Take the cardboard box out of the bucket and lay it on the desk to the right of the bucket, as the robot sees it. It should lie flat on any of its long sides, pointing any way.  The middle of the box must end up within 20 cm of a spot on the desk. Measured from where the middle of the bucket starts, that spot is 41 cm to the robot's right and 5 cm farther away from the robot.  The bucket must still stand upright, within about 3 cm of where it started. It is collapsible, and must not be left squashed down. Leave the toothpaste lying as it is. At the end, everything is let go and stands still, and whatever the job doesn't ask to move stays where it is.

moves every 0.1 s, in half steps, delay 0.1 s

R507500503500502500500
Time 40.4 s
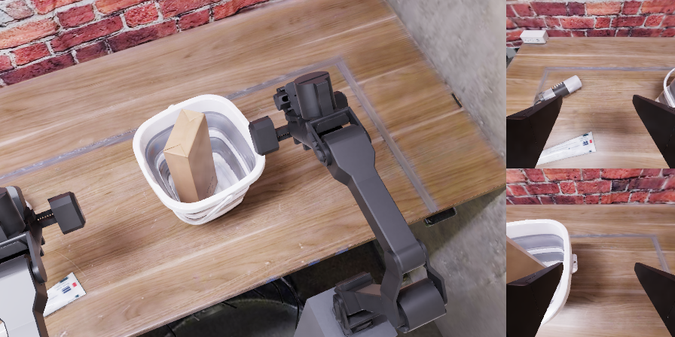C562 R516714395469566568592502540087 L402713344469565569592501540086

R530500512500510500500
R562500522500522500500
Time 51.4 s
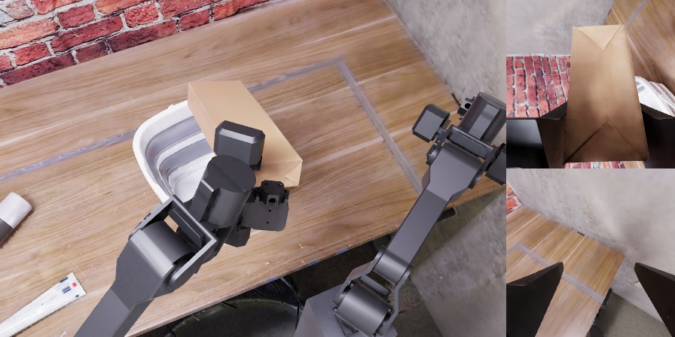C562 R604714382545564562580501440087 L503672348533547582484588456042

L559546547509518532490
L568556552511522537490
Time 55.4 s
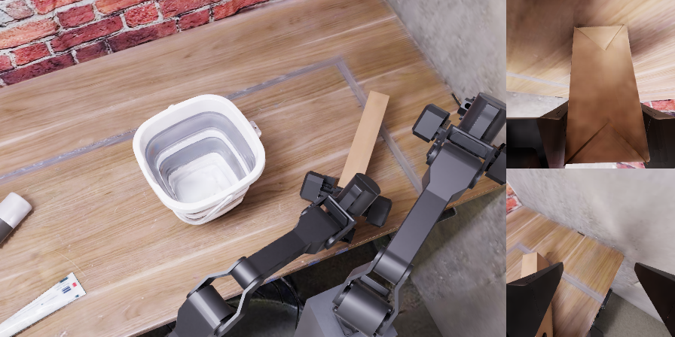C562 R604714382545564562580501440086 L556764382532560573408501539042

L499508497497500501539
L499504497499500502531
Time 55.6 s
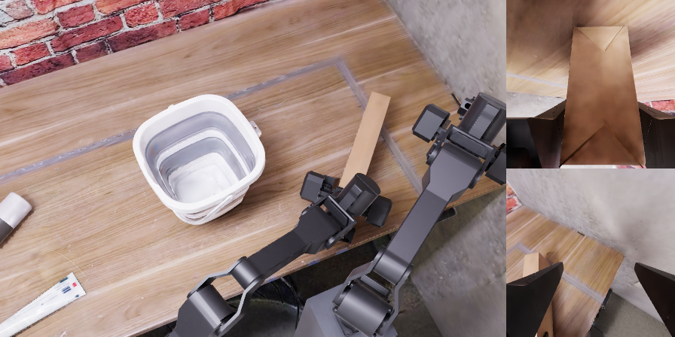C562 R604714382545564562580501440086 L556765382532561572408501540071

L498502499500498500509
hold
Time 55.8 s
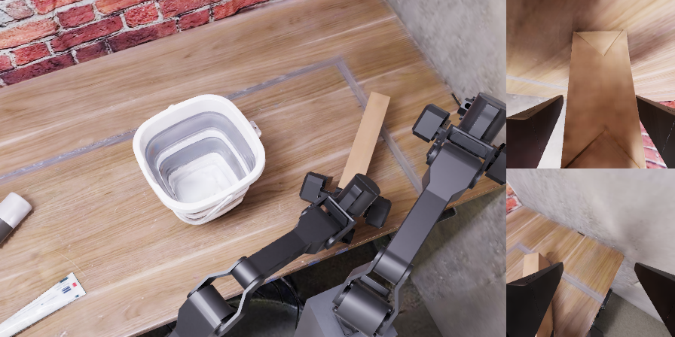C562 R604714382545564562580501440086 L556765382531561573408500539082

hold
hold
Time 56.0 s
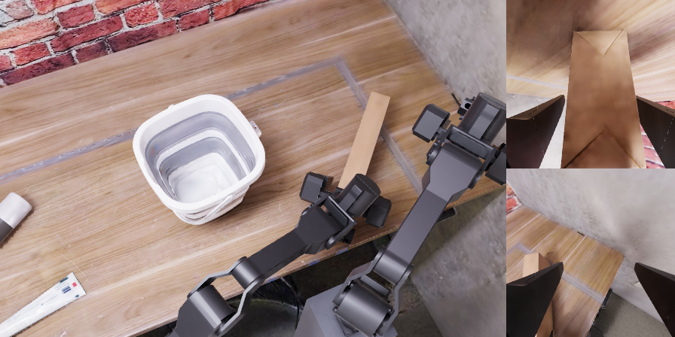C562 R604714382545564562580501440086 L556765382531561573408501539079

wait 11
L495470485
L483404450
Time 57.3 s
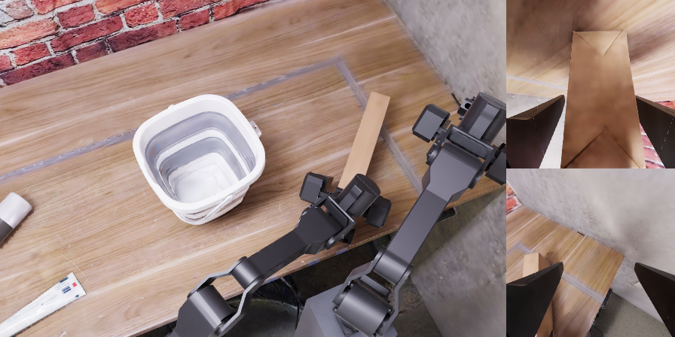C562 R604714382545564562580501440086 L555765382531561573408501539079

L468358419500502500500
L466378427
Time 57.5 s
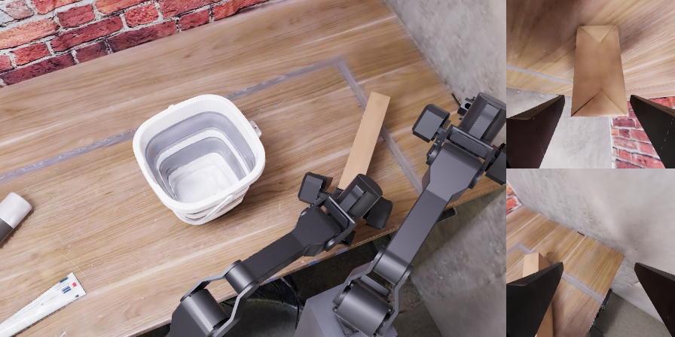C562 R604714382545564562580501440086 L553754376531561573408501539079

L480444464
L494494493
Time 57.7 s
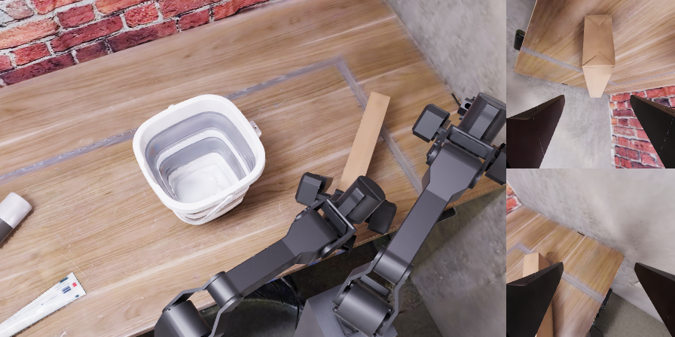C562 R604714382545564562580501440086 L551741369532561573408501540079

L500504500
hold
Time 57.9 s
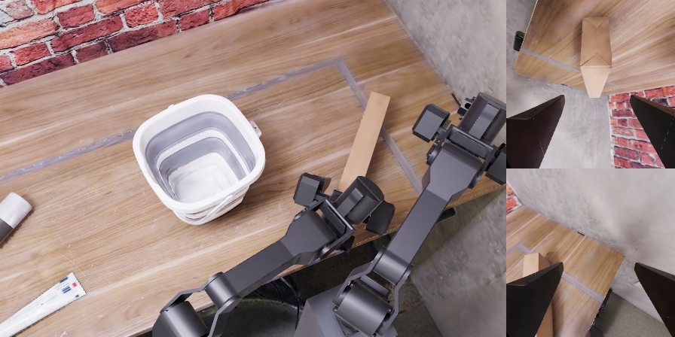C562 R604714382545564562580501440086 L550742369532561573408501539079

hold
hold
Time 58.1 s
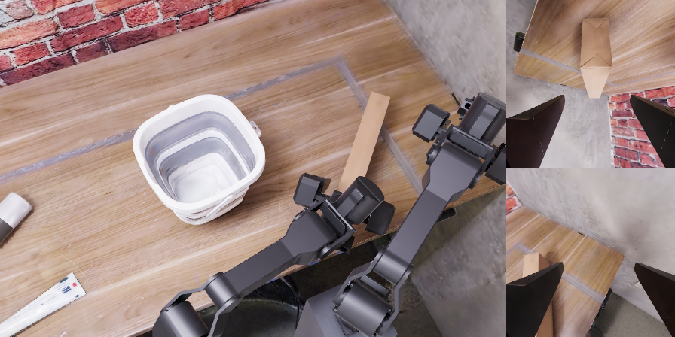C562 R604714382545564562580501440086 L550742369532561573408501539079

hold
hold
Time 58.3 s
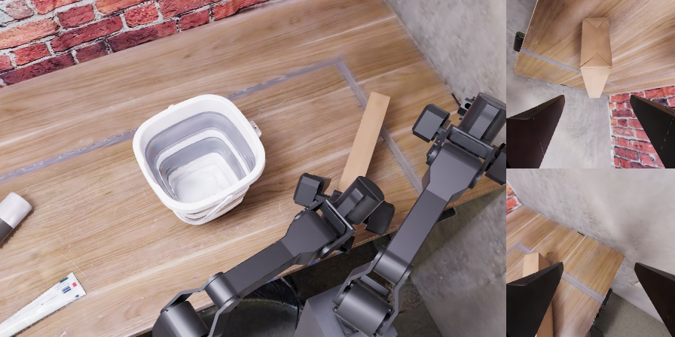C562 R604714382545564562580501440086 L550742369532561573408501540079

hold
hold
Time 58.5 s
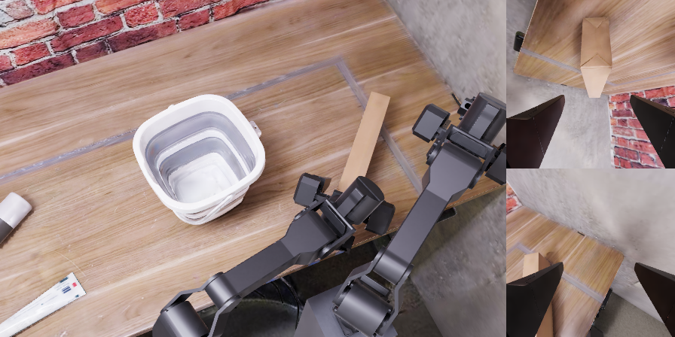C562 R604714382545564562580501440086 L550742369532561573408501539079

hold
hold
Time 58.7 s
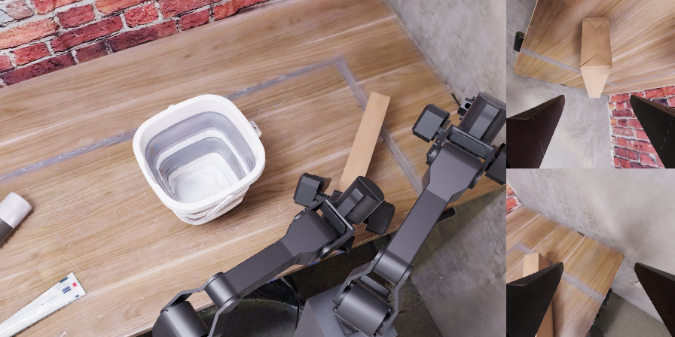C562 R604714382545564562580501440086 L550742369532561573408501539079

hold
hold
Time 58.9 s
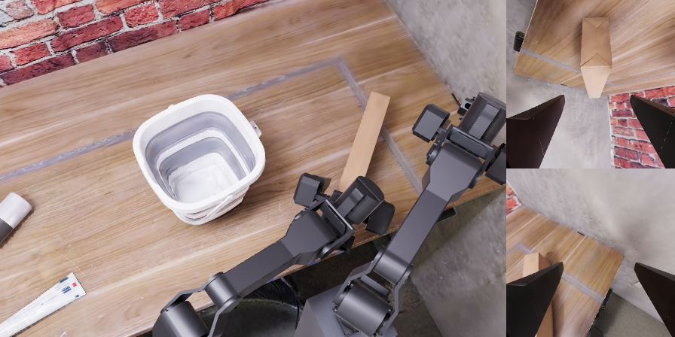C562 R604714382545564562580501440086 L550742369532561573408501539079

hold
hold
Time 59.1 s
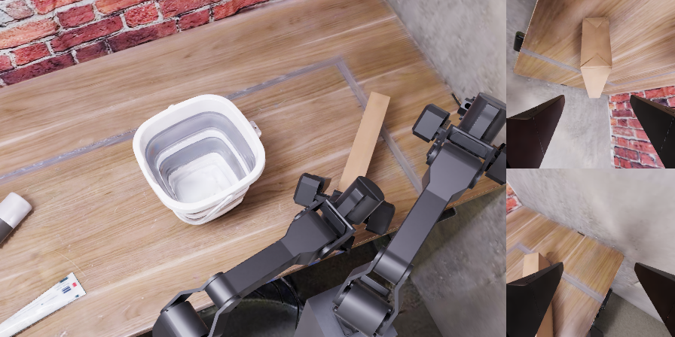C562 R604714382545564562580501440086 L550742369532561573408501539079

done
